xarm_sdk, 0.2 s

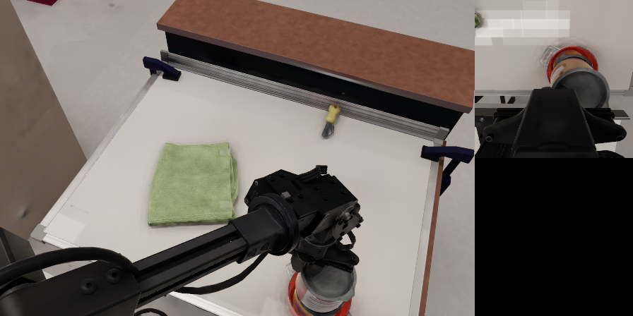R 190 -130 136, 0 0 -100, -2 -100 0, 7. Camera -4 -113 607, 54 20 -82, 35 -94 0
arm.set_servo_cartesian([190.3, -130.2, 135.8, 179.8, -0.2, -1.3])
arm.set_gripper_position(114)

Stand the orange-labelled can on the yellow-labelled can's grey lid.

arm.set_servo_cartesian([190.9, -131.0, 130.0, 179.7, -0.4, -1.1])
arm.set_gripper_position(0)
